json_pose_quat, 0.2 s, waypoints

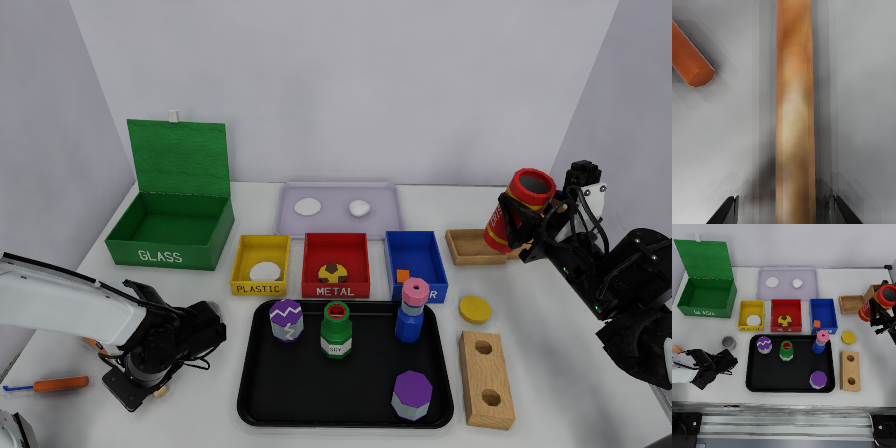R 331 -270 299, 92 36 17, -37 93 1, 59. L 186 328 19, 26 44 -86, 84 -55 -2, 53. Camera -169 5 677, 75 0 -66, 1 -100 1
{"right": {"position": [0.331, -0.270, 0.299], "rotation": [0.752, -0.118, 0.632, 0.146], "gripper": 0.059}, "left": {"position": [0.186, 0.328, 0.019], "rotation": [0.136, -0.849, -0.456, -0.228], "gripper": 0.053}}

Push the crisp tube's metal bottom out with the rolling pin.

{"right": {"rotation": [0.753, -0.118, 0.631, 0.146], "gripper": 0.019}, "left": {"position": [0.191, 0.324, 0.018], "rotation": [0.120, -0.846, -0.464, -0.232], "gripper": 0.052}}
